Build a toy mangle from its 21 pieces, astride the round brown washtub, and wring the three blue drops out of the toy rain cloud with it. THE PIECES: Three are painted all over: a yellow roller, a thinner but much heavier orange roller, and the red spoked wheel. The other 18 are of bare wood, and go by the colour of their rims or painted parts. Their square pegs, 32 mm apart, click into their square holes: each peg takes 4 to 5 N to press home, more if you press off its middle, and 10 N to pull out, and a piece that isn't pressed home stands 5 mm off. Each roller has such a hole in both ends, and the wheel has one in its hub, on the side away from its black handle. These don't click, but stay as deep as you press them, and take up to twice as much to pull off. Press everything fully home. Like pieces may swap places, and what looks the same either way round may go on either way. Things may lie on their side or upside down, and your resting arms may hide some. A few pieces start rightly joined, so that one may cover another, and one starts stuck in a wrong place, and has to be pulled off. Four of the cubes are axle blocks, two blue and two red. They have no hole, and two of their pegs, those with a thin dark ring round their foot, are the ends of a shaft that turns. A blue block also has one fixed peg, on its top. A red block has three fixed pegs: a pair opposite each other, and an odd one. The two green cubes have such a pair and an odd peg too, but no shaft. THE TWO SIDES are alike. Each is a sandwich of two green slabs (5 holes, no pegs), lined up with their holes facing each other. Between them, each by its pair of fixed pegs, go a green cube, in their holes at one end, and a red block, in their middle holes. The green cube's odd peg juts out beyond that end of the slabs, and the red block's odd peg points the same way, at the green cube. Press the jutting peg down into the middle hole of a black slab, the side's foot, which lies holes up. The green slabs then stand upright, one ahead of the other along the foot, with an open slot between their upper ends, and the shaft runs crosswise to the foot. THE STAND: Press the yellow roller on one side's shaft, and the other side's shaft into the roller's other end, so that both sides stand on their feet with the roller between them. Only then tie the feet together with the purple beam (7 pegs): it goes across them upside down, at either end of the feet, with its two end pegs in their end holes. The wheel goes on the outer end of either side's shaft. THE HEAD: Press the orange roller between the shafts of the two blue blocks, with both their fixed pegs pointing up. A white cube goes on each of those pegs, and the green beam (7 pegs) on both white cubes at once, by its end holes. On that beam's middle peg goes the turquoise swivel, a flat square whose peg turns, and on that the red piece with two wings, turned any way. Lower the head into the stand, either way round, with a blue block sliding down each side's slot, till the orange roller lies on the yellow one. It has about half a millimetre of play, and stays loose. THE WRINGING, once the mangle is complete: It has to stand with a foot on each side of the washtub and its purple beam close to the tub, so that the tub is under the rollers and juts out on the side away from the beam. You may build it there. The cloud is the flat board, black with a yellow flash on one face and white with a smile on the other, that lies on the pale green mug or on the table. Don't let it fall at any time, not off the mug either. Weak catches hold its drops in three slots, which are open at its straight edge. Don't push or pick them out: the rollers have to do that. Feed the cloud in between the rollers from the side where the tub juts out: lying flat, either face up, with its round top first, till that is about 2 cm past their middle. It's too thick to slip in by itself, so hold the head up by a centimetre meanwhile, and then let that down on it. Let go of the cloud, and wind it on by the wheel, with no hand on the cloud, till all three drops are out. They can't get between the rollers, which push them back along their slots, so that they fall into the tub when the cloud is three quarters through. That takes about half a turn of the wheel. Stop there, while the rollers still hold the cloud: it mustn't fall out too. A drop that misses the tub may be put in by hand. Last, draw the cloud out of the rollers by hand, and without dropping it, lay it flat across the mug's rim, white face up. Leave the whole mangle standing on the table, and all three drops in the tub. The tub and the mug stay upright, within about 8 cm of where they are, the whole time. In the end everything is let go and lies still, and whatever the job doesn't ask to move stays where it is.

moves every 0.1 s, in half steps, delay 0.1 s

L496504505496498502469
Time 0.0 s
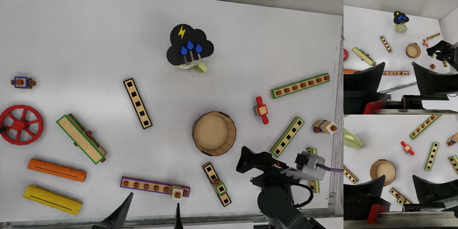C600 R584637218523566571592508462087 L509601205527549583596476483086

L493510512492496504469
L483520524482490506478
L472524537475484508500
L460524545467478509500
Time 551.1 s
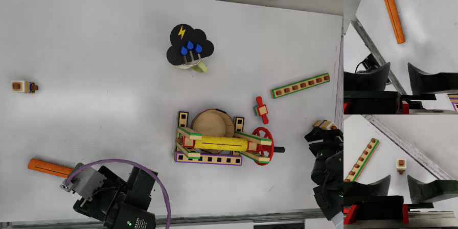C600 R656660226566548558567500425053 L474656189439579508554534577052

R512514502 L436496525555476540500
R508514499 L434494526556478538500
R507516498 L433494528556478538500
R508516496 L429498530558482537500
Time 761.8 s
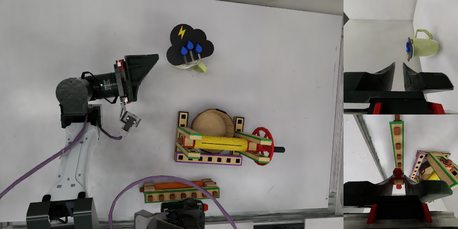C600 R534642181494600500501500600031 L513634274598500518500600502022

R489526504
R491524505
R493524502
R495518503
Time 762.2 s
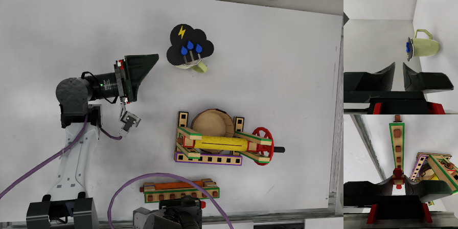C600 R534645182494600500500500600031 L513634274598500518500600502022

R493508505
R495504503
R495504503
R496504502
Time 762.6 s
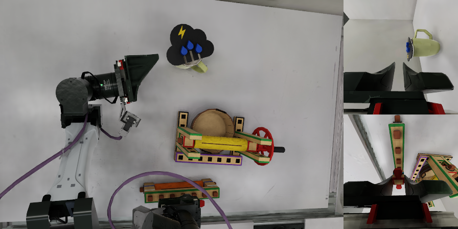C600 R533646182494600500500500600031 L513634274598500518500600502022

R497504503
R497504503
R499504502
hold
R499504502
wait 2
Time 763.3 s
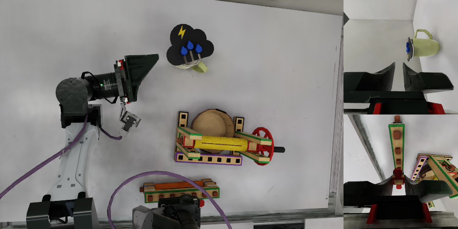C600 R533647182494600500500500600031 L513634274598500518500600502022

hold
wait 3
R497496503
R497494503
R499492502
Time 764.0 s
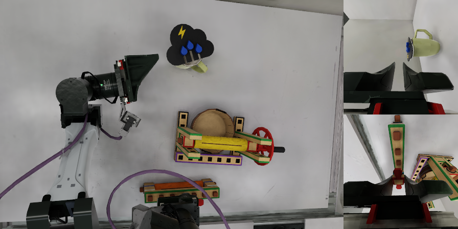C600 R533648182495600500500500600031 L513634274598500518500600502022

R502494501
R502494501
R500500500
R497506500500500497490
R497508500
R497508500
R501506498
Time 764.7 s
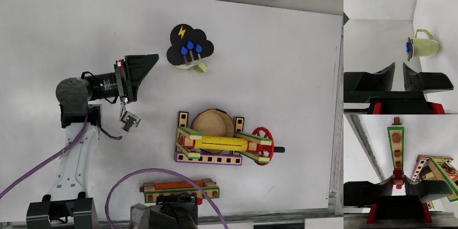C600 R532649182495600499500501600031 L513634274598500518500600502022

R501500498498500499490
R501502498
hold
R501502498
R501502498
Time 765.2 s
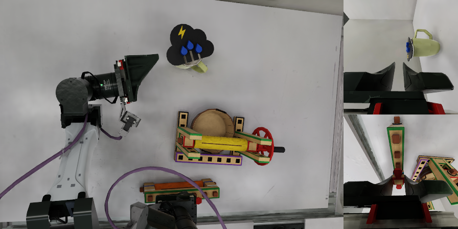C600 R532650182496600499500501600031 L513634274598500518500600502022

R501504498500500497490
R501508498
R501508498
R500510497
R500512497
R500512497
R500512497
R500512497
R500512497
R500512497
R500512497
R500512497
R500512497
R500512497
R501512498
R501510498
R501512498
R501510498
R501512498
R501510498
R507508495497500495490
R512504495498500493490
R520506491496500489490
R529508487493500486490
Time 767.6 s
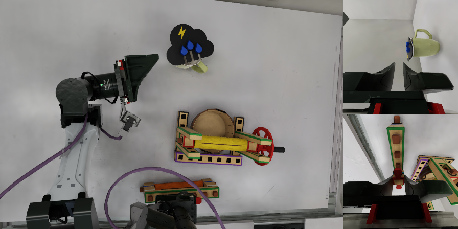C600 R533650182497600500499500600031 L513634274598500518500600502022

R530510486491502485490
R530512486491502485490
R524516489493502486490
R518520491493502489490
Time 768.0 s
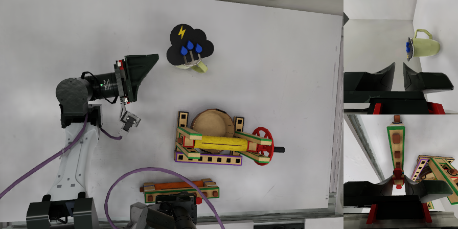C600 R533650182497600500499500600031 L513634274598500518500600502022

R511520493494500492490
R505522497495500493490
R503520497495500496490
R501514498497500497490
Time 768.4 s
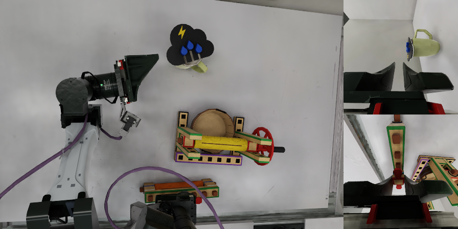C600 R533651182498600499499501600031 L513634274598500518500600502022

R498510499497500500490
R498510499
R498510499
R498510499
R498510499
R498510499
R498510499
R498510499
R498510499
R498510499
R498510499
R498510499
R498510499
R498510499
R498502499
R500494500500500500490
R502494501502500504490
R503492503502502510490
R504494501503502513490
R503494500501502514490
R503494500500502510490
R503494500499502507490
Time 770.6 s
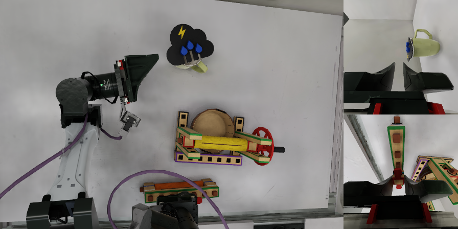C600 R533650182493600501499499600031 L513634274598500518500600502022

R503494500
R503496500
R503496500
R503494500
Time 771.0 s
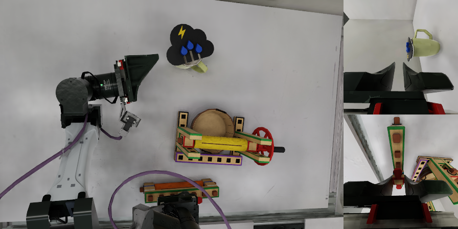C600 R533650182492600502499498600031 L513634274598500518500600502022

R503496500
R503496500
R503496500
R503496500
R503494500
R503496500
R503496500
R503496500
R503496500
R503496500
R503494500
R503496500
R503496500
R503494500
R503496500
R503494500
R503496500
R503496500
R503494500
R503496500
R503496500
R503496500
R503496500
R503494500
R503496500
R503494500
R503496500
R503496500
R503496500
R503496500
R503494500
R503494500
R503496500
R518498500498502493490
R534500497499502486490
R547502497496502479490
R558504496495502475490
R556512494496502473490
R553520495493504474490
R538524492494502479490
R529526490493502484490
R516542490491502485490
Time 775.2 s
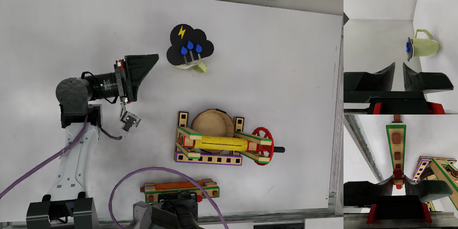C600 R534653182495600500498500600031 L513634274598500518500600502022

R506558489489502488490
R501572486487500487490
R496586486486500489490
R500586487486502486490
R506586489486502486490
R502558494490502490490
R497530497495502496490
R497522497497502497490
R497510500498502499490
R496502502499502502490
R496496502500502503490
R496496502
R496496502
R496496502
R496496502
R496496502
R495496503
R496496502
R496496502
R496496502
R496496502
R496496502
R496496502
R496496502
R497498500500500500518
R498500499500500500518
R498500499500500500515
R503484500
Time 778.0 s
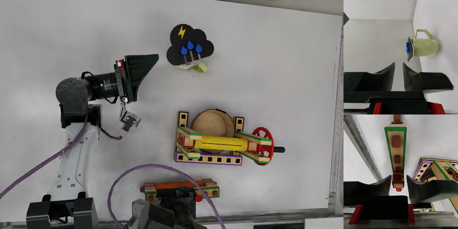C600 R534656182497600499498501600048 L513634274598500518500600502021

R504472501502500507500
R506470502502502510500
R506466502503502518500
R503456503504502527500
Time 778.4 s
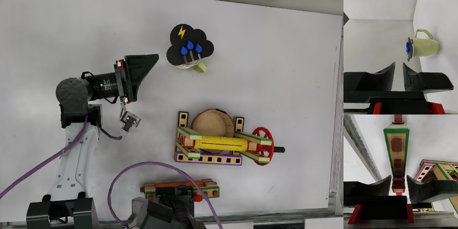C600 R534660181498600498498502600048 L513634274598500518500600502021

R499442507507502539500
R489428514508502550500
R482424516510502557500
R476430517509502562500
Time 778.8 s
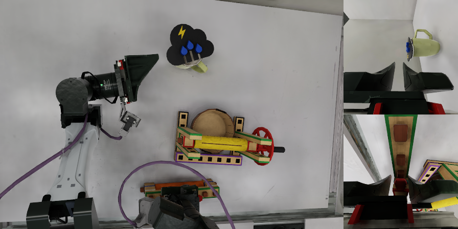C600 R537661180488599496499504600048 L513634274598500518500600502021

R476438514507500560500
R473440514507500560500
R472440516509500562500
R469438516509500562500
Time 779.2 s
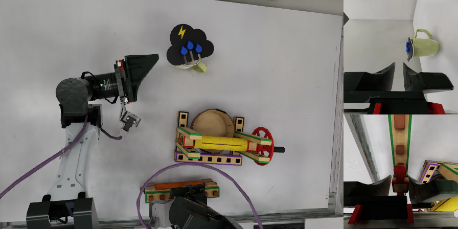C600 R537661180468595495499505600048 L513634274598500518500600502021

R469438516509500562500
R465436518511500563500
R466438516509500562500
R466438516510500560500
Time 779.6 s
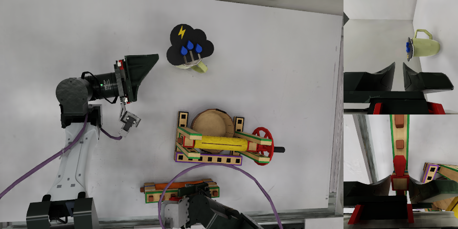C600 R538663180450586495499505600048 L513634274598500518500600502021

R466436516510500560500
R465434518512500559500
R468434517510500557500
R466432519510502554500
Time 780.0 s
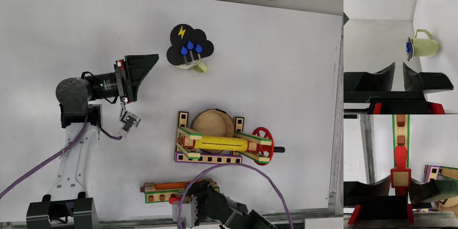C600 R538664180435576495498505600048 L513634274598500518500600502021

R468430517509502552500
R469430516509502546500
R472430516508502540500
R475434515507502532500
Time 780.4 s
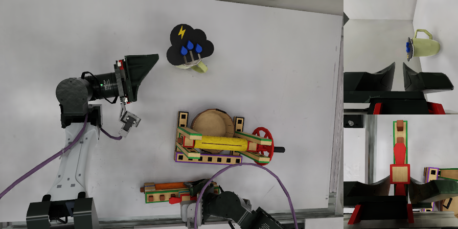C600 R537664180424565496498504600048 L513634274598500518500600502021

R477438515507502526500
R479442513508502522500
R480444512509502520500
R481444513508500519500
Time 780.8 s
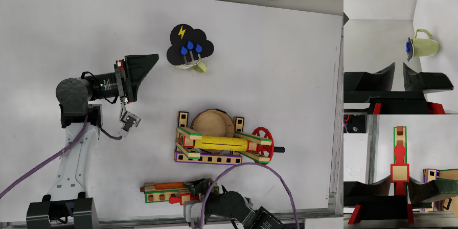C600 R536663180420560496498504600048 L513634274598500518500600502021

R483444512509500518500
R483446512507502516500
R484446513507502516500
R484448513507502516500
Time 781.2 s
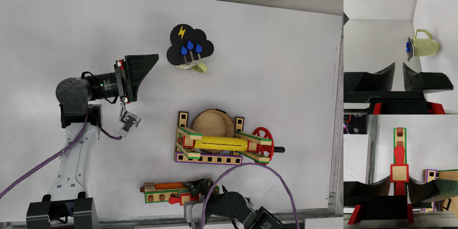C600 R536663180420560496498504600048 L513634274598500518500600502021

R484446513507502516500
R484448513507502516500
R484448513509502515500
R484448513509502515500
R484448513509502515500
R484448513509502515500
R484448513509502515500
R484448513509502515500
R484448513509502515500
R485450511507502514500
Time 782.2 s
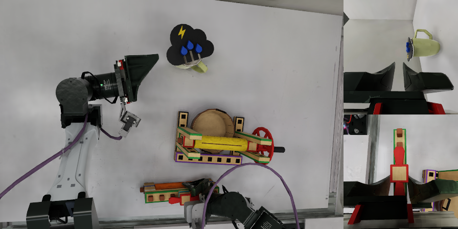C600 R535662181419558496498503600048 L513634274598500518500600502021

R489458507504502511500
R493474505501500506500
R496488502
R499492502
